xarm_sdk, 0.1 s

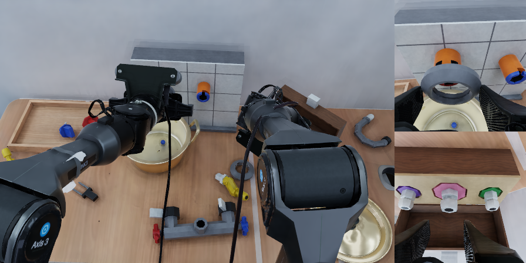R 396 -225 108, 53 -48 -70, 67 74 0, 40. L 398 75 168, 84 -6 -54, -7 -100 1, 66. Camera -133 -41 702, 64 4 -77, 6 -100 0
right.set_servo_cartesian([396.1, -224.5, 108.3, 179.9, 45.3, 137.8])
right.set_gripper_position(368)
left.set_servo_cartesian([398.3, 75.3, 168.2, 178.7, -57.3, -2.7])
left.set_gripper_position(614)

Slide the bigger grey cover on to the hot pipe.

right.set_servo_cartesian([396.3, -224.6, 108.6, 180.0, 45.4, 137.9])
right.set_gripper_position(373)
left.set_servo_cartesian([400.2, 78.9, 164.1, 179.2, -56.5, -2.0])
left.set_gripper_position(241)
